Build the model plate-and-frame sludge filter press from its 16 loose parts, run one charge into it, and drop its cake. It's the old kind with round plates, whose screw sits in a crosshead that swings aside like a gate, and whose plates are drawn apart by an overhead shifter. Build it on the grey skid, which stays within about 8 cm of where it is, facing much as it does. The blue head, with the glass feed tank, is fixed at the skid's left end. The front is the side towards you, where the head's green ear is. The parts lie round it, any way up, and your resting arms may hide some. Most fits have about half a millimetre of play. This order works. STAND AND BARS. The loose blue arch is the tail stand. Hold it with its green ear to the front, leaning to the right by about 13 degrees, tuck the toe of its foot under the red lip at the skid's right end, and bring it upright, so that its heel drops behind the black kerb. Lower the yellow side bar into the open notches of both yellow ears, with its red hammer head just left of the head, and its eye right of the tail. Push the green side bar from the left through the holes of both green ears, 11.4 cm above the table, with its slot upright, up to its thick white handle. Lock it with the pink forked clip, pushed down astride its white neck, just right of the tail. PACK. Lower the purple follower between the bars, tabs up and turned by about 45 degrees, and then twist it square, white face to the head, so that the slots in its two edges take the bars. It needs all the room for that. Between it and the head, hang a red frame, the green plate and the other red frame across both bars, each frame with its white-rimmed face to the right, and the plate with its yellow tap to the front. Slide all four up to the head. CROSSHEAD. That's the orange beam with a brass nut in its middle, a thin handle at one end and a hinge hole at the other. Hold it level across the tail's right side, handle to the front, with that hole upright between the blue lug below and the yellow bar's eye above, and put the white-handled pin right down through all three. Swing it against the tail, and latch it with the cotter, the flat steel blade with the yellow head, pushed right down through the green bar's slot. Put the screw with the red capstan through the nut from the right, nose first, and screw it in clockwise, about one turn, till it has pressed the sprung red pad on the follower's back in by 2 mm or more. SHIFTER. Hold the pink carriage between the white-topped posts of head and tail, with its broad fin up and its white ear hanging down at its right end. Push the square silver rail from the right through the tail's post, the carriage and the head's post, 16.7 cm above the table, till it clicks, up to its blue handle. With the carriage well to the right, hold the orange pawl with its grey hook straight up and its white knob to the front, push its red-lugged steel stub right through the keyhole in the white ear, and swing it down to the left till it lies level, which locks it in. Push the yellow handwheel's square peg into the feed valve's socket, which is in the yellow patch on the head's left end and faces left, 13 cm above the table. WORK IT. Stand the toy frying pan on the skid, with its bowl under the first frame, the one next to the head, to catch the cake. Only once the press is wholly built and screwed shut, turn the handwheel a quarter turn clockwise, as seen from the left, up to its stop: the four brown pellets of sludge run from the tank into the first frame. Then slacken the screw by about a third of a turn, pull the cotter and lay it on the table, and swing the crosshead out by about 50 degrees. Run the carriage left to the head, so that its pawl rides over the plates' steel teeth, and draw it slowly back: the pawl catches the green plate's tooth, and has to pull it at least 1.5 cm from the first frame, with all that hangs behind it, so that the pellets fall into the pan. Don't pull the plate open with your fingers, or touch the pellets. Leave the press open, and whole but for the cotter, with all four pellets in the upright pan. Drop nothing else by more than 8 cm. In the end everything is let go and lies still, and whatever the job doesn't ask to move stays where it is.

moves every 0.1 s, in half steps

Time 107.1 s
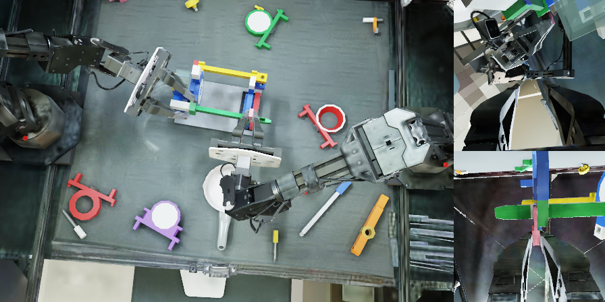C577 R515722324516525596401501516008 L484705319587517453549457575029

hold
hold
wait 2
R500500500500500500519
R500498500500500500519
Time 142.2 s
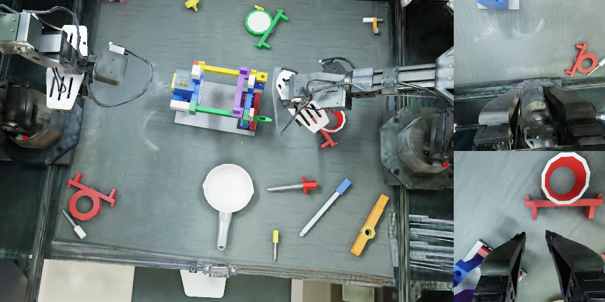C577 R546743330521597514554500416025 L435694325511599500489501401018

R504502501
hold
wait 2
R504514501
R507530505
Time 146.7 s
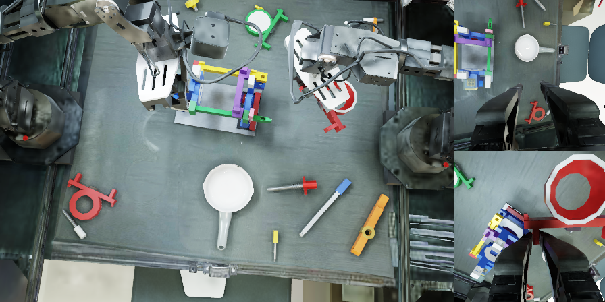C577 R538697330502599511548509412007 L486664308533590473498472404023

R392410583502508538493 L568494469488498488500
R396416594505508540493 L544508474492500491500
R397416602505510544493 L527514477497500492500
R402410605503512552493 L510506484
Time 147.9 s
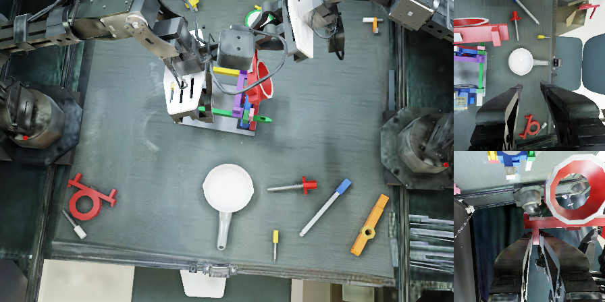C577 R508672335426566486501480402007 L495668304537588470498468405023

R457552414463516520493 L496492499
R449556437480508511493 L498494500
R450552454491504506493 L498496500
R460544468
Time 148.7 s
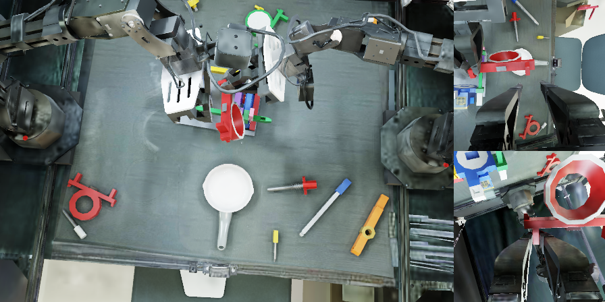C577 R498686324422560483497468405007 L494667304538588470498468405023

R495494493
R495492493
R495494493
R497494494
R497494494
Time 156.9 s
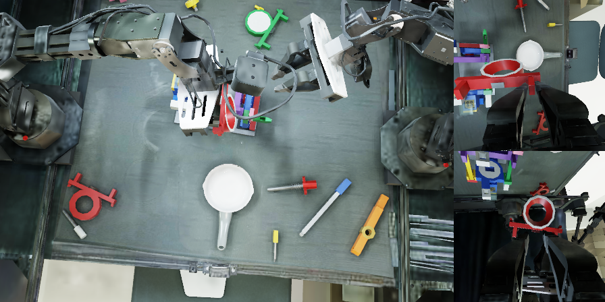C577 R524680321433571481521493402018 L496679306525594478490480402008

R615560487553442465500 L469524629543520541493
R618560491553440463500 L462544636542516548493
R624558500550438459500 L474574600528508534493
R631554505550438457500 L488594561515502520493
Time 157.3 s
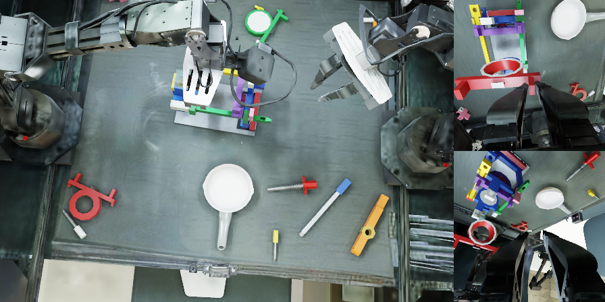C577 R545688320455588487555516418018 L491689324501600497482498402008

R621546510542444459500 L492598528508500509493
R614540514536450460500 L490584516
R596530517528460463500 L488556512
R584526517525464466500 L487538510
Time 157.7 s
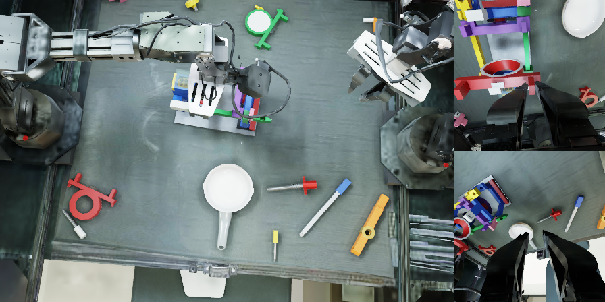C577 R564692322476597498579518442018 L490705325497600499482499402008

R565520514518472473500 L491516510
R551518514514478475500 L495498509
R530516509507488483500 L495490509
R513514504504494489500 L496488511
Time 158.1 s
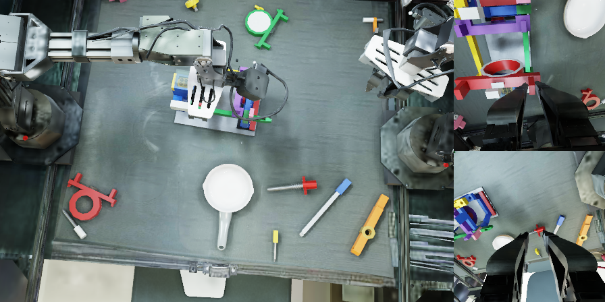C577 R572693324485599504587515452018 L489707325497600499482499402008

R505512503501498492500 L495488509
R502512502501498492500 L497488509
R503512504501498494500 L497490509
R501512504501498494500 L499494508
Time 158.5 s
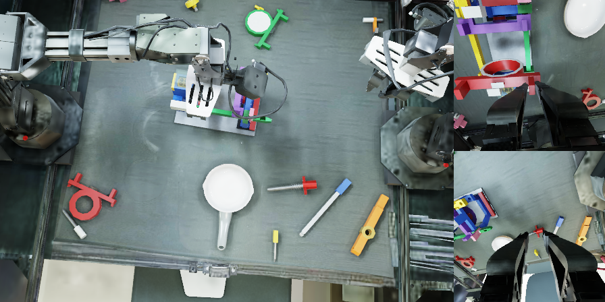C577 R572693324486599504587514453018 L489706326498600500482500402008

R500510502 L499498506
R500508500
hold
hold
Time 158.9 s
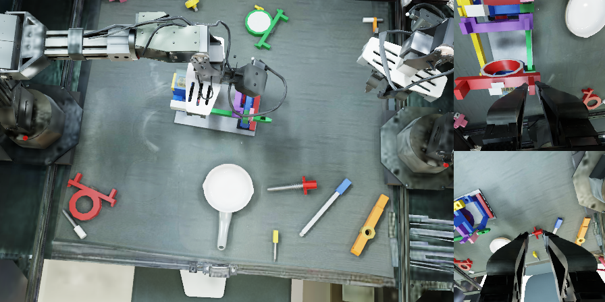C577 R572695324488599504587512453018 L489706327499600500483500402008

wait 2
L500506502
L498512502500500498493
L498512502
L500512502
L500516500
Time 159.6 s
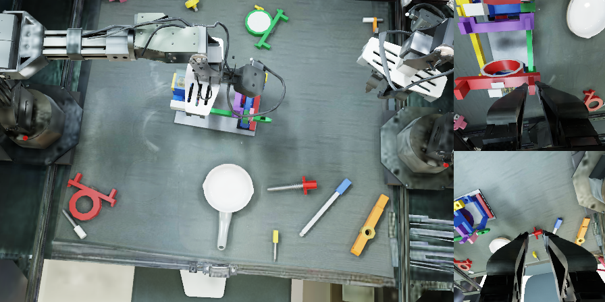C577 R572695324488599504587512453018 L489708327499600500482500402008

L500516498
L500516500
L502516500
L502516500
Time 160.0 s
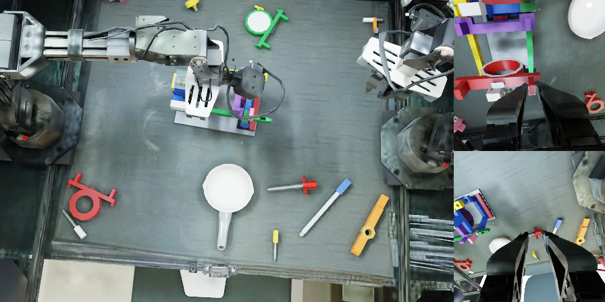C577 R572695324488599504587512453018 L489710327500600500482500402008

L502516500
L500518500
L500518500
L500520500
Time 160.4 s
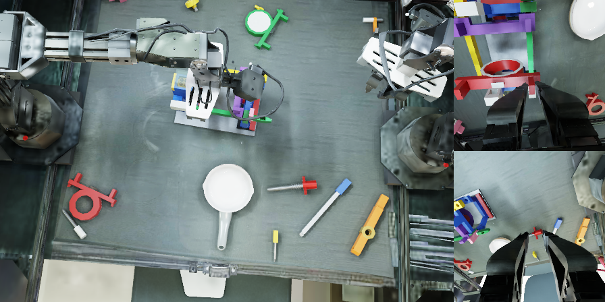C577 R572695324488599504587512453018 L489712327500600500482500402008

L500520500
L500520500
L500522500
L502522498
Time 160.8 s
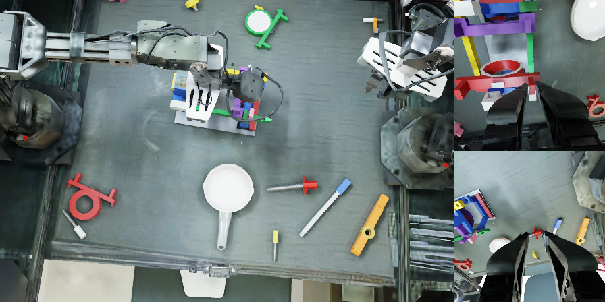C577 R572695324488599504587512453018 L489715327500600500482500402008

L502520500
L502524500
L500526500
L500524500
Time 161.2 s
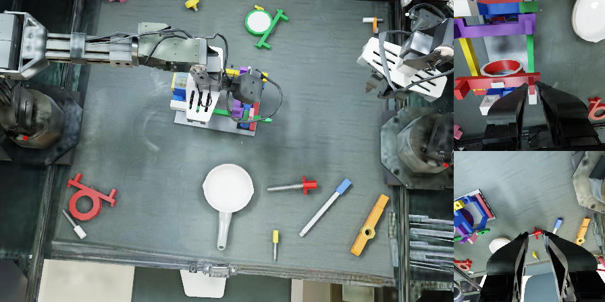C577 R572695324488599504587512453018 L489717327501600500482500402008

L500524500
L500524500
L500524500
L500524500
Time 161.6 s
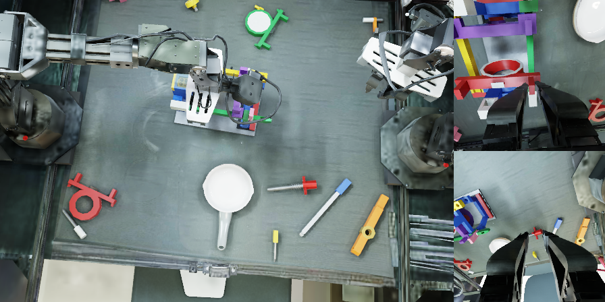C577 R572695324488599504587512453018 L489718327501600500482500402008

L500526500
L500526500
L502524500
L502522500
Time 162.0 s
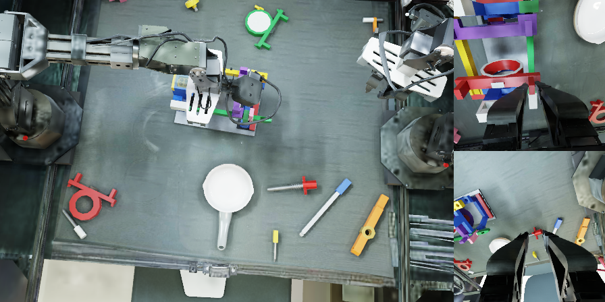C577 R572695324488599504587512453018 L489720327502600500482500402008

L500524500
L498524500
L494520501
L488518502
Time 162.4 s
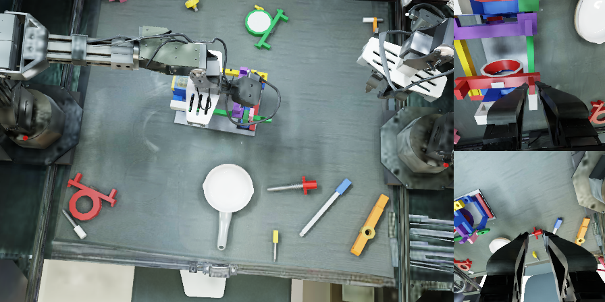C577 R572695324488599504587512453018 L488721327501600500482500402008

L486516502
L486510502
L490506502
L496502501
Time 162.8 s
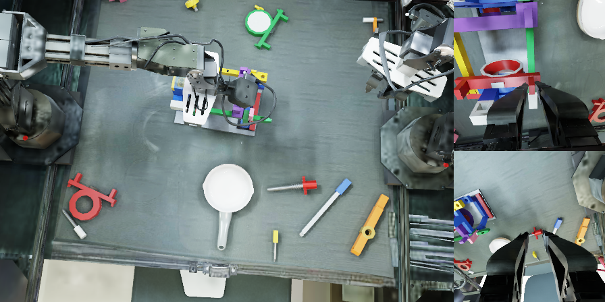C577 R572695324488599504587512453018 L486722327500600500483500402008

L498504500
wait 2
L500502500500500500519
L500502500500500500519
L498502500500500500515
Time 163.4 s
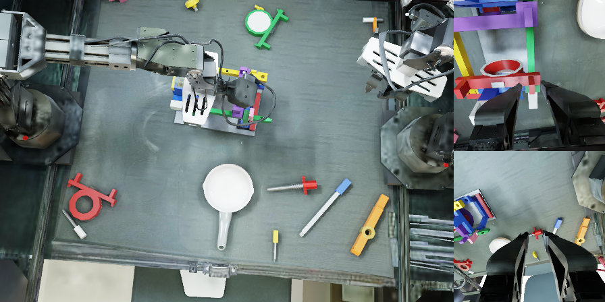C577 R572695324488599504587512453018 L486722327500600500483500402025

hold
hold
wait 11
R482502513502486498505 L500476500
R461504525504472497505 L500450500
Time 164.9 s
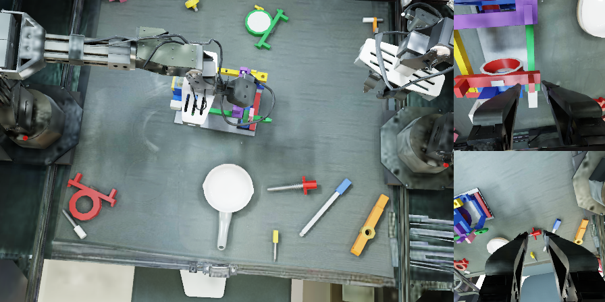C577 R571695324490599503590511459021 L485721327499600500483500402026

R433506548504456497500 L492412499
R415510565506446497500 L484388499
R401524585505436495500 L439388498501500492500
R394532597505428495500 L400396494500500490500
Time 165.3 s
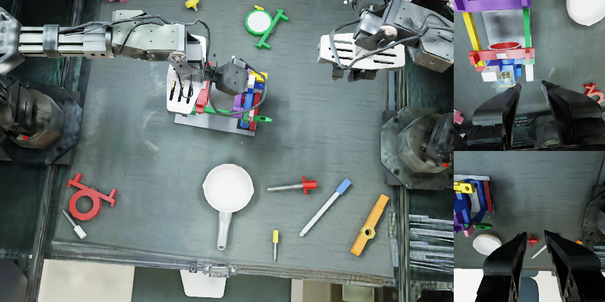C577 R556700335494600502600506497022 L478704327501600500483500402026

R396544608504426497500 L365420494500500488500
R403554613504428499500 L351446492499502492500
R414564616504432499500 L359470493499500492500
R422570614502432500500 L371490491499500494500
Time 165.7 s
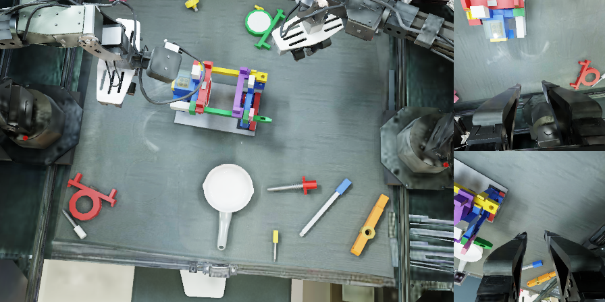C577 R541711351498600501592501539022 L456693327508600500483502401026

R434580614502434500500 L391506492
R442584615502436502500 L409510491500502498500
R456580603503446504500 L434516491
R466572591501454506500 L450518492
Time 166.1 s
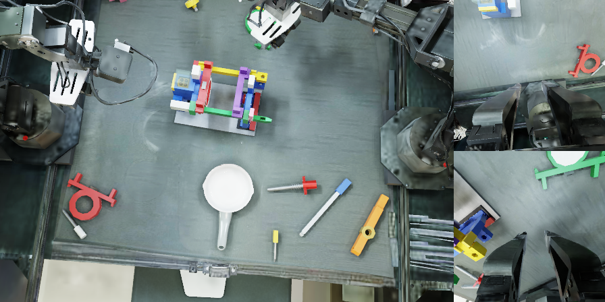C577 R531731370502600499565499576022 L437693327513599500483502402026

R476558573501466506500 L475516494
R483552558501474506500 L491512495
R488536538503486508500 L501512496
R490524526505494507500 L503510495
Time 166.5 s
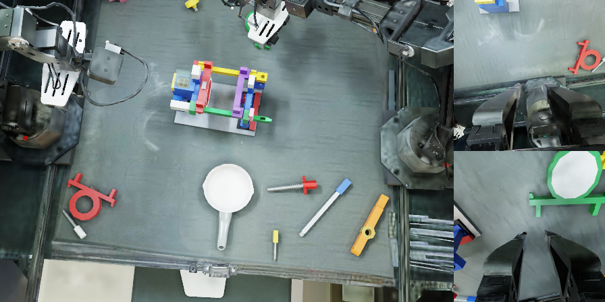C577 R528744377503600498551500586022 L435693326514599500483502402026

R493504517505500507500 L503510495
R498492511503502506500 L505508495
R499484508 L504508497
R501482508 L504506497
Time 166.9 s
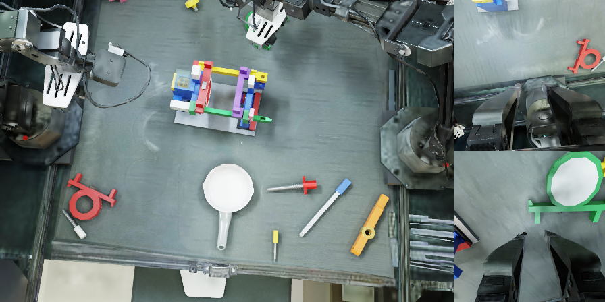C577 R528746378502600499551500586022 L435694326512599500482502402026

R503482508 L502504498
R501480508
R501482508
R501482506
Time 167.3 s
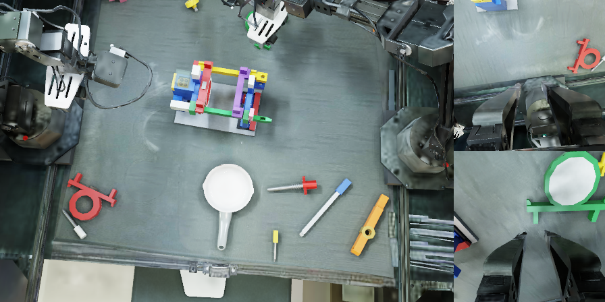C577 R528745379501600499552500586022 L435694326511599500482502402026

R499484504
R498492500
hold
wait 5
R500514502
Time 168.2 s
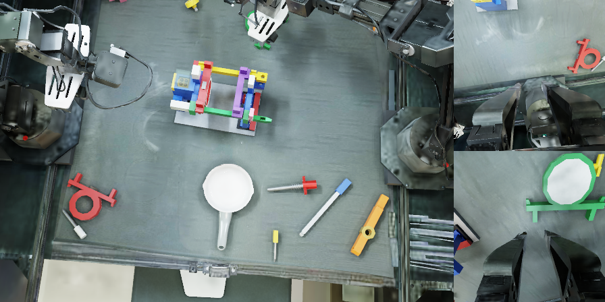C577 R528744379500600500552500586022 L435694326511599500482502402026

R500530502
R502542500
R504552499
R504552497
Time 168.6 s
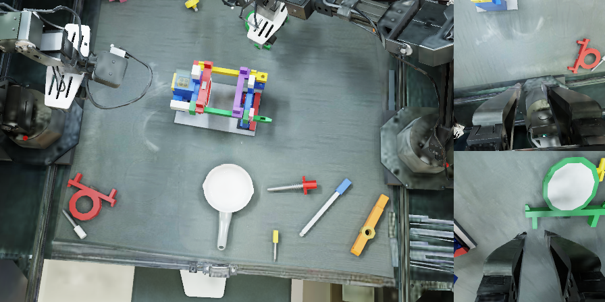C577 R527747380498600501552500585022 L435694326511599500482502402026

R506540497
R506534497
R506534497
R506536497
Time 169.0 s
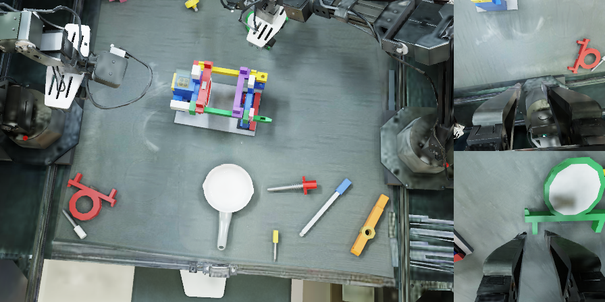C577 R527751380498600501552500586022 L435694326511599500482502402026

R504534497
R506530497
R506530497
R505532495
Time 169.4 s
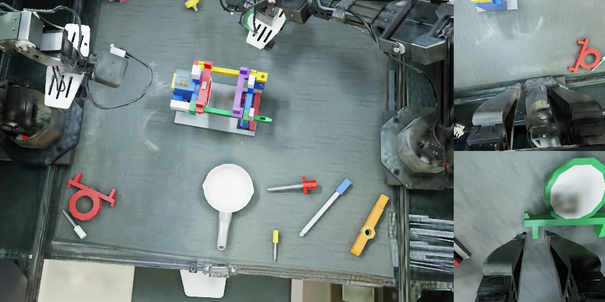C577 R527754380498600501552500586022 L435694326511599500482502402026

R505528495
R505522495
R505520495
R505518495
R506518497
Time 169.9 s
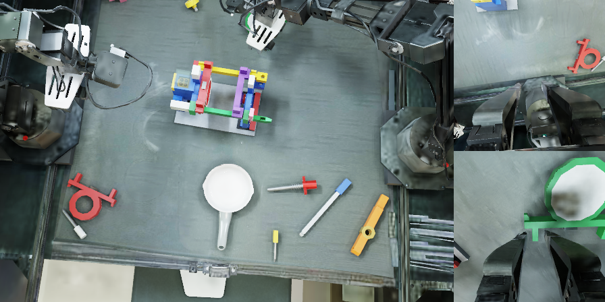C577 R527755380498600501552500586022 L435694326511599500482502402026

R505518495
R506514497
R504508497
hold
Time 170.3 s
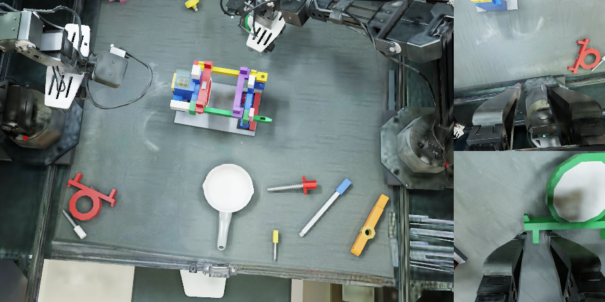C577 R528757380500600500552500586022 L435694326511599500482502402026

hold
hold
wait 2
R500498500500500500478
R498498498500500500478
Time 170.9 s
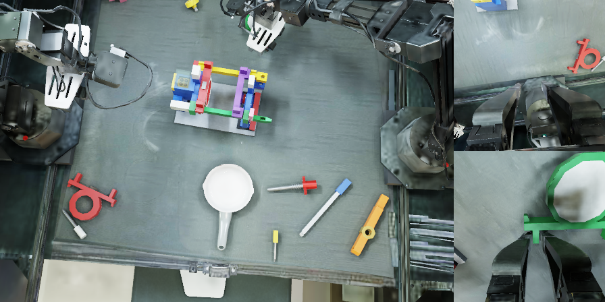C577 R528757380500600500552500586009 L435694326511599500482502402026

R500500500500500500490
R498498500500500500493
R500500500500502500493
R500498500500500500493
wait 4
R498476500
R500454500
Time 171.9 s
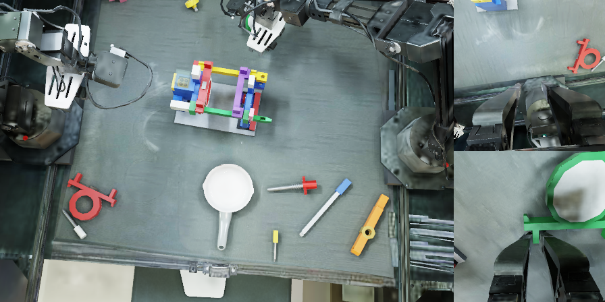C577 R529756379501600499552500586008 L435694326511599500482502402026

R492412503
R482378513503500506493
R472346503509486507493
R467332485511472508493
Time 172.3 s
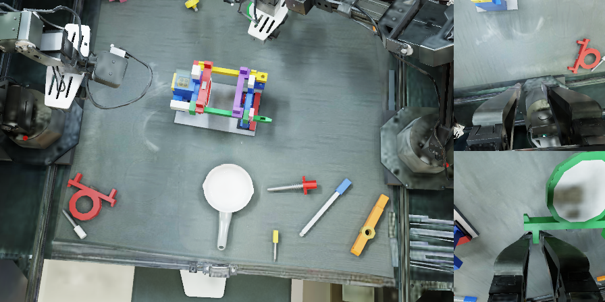C577 R528742379503600498550500586008 L435694326511599500482502402026

R454346453518444509493
R441366425524424508493
R436396407526412508493
R437414403528410508493
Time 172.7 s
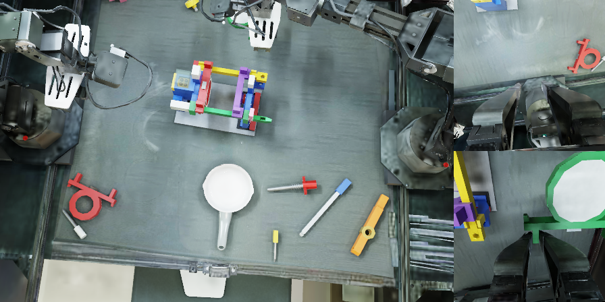C577 R520720367498599511505489599008 L435694326511599500482502402026

R446430404527412506493
R453440402527412504493
R457446402527412504493
R461450397527412504493
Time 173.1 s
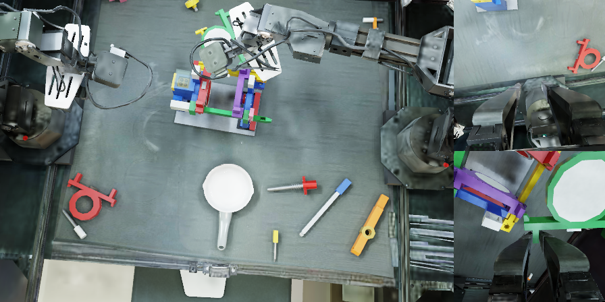C577 R513712352490597522458476588008 L435694326511599500482502402026

R467454396527414504493
R471456395529414503493
R474458395529414503493 L516500485492510501500
R476460394531414503493 L532502470482520503500
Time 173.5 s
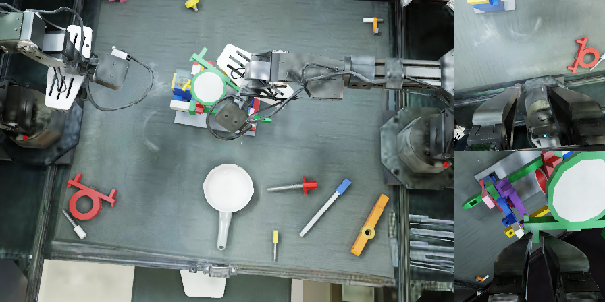C577 R508705335477593529420465548008 L435695325510599499480501402026

R482464390531414505493 L561498451470534501500
R486468389533414505493 L582496442462540500500
R490478388535416504493 L608492431448546492500
R494488388535416504493 L626490427441550485500
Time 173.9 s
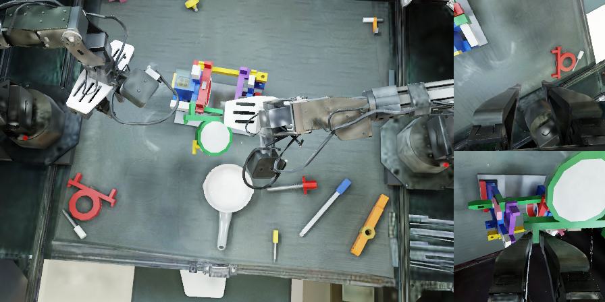C577 R506701314458586531409461486008 L450696314505595470452476415026

R498520401531428505493 L641488432435546476500
R501550419525442506493 L648486441434542470500
R502568451515464506493 L638488455442532465500
R502574475507482503493 L626492465449522464500
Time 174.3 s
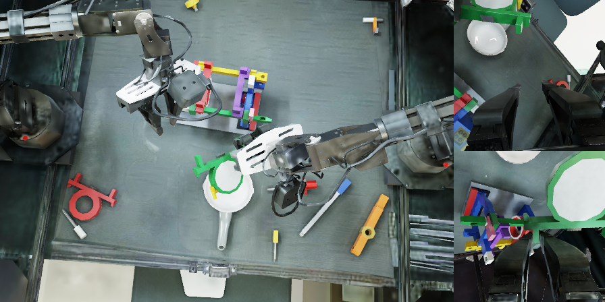C577 R506709302447581527419463454008 L474696304507577437428460443026

R502562489502494502493 L598498466463514470500
R503556491 L577508463472508476500
R502536489 L546510462483504485500
R500518490 L524510464490502491500
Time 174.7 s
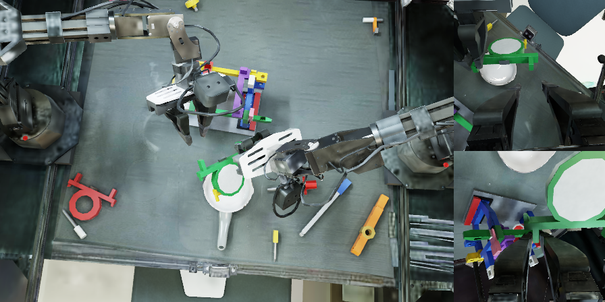C577 R507717302447580527420463453008 L486700300513567426422461451026

R498510488 L508500472495502495500
R498508490 L499496480
R498508490 L498492488
R500508488 L498490490
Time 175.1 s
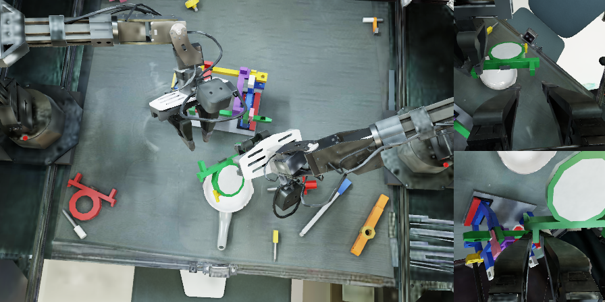C577 R507717302447580527420463453008 L487701298513566426422461451026

R499506492 L496490488
R499504496 L496490490
L497492492
L497494496
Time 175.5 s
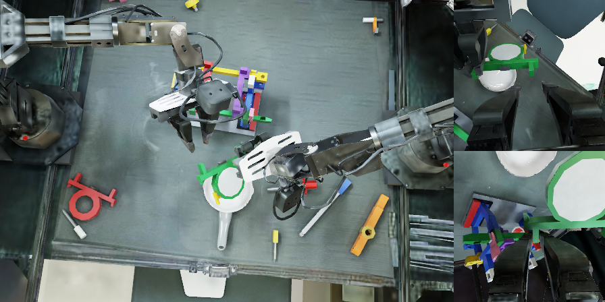C577 R507718301447580527420463452008 L487700297513565425421461452026

L498494498
L498494498
L498494498
L498494498
L498496500
hold
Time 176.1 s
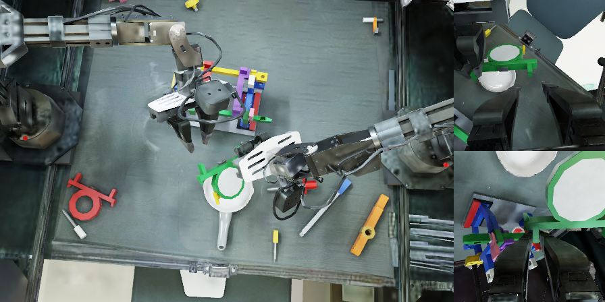C577 R507718301447580527420463452008 L487700297513565425421461452026

hold
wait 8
L503510491
L505518481502500500500
L505526471
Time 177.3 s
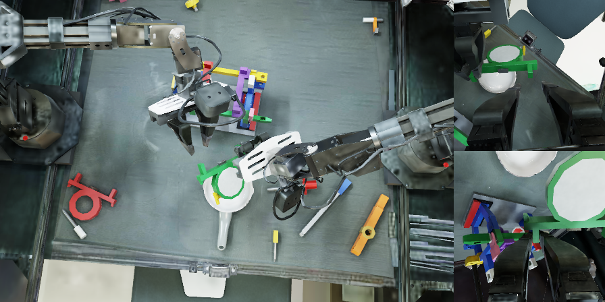C577 R507718301447580527420463452008 L487701295514565426421462452026

L505528469
L504530473
L504522485
L504524487
